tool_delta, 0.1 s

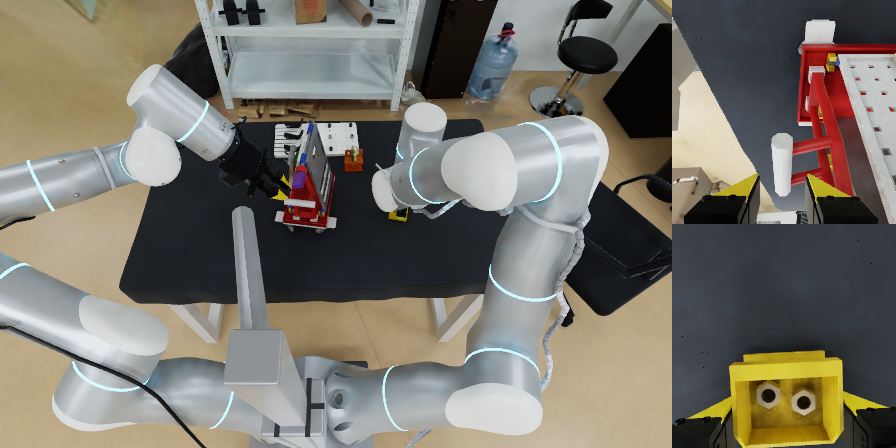R 221 939 668, 0 100 -1, 19 1 98, 56. L -119 725 568, 63 77 -8, 13 -1 99, 28. Camera 965, 1 84 55, 100 -2 0

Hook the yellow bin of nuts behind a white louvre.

R501501503500500500458 L500500500500500500501
